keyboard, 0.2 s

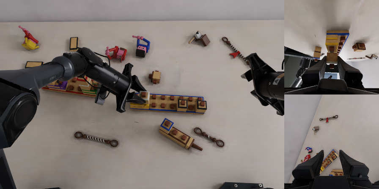R 298 500 302, -3 83 56, 54 49 -69, 47. L -2 617 323, 70 71 -9, 12 1 99, 31. Camera 698, 0 88 47, 100 0 0

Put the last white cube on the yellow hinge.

L> a1 s1 x31
